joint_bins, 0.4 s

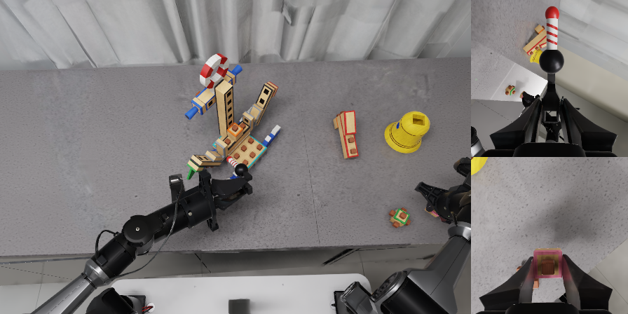R joints -46 79 -64 6 63 -8, 217 -499 77, 23 -18 -96, -65 -76 -1, 31. L joints -40 64 -48 -86 18 -26, 238 -12 211, 49 -84 -22, 47 4 88, 20. Camera -6 -8 888, 42 1 -91, -2 -100 -2

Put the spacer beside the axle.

150 98 138 124 145 144 0 128 128 128 128 128 128 0
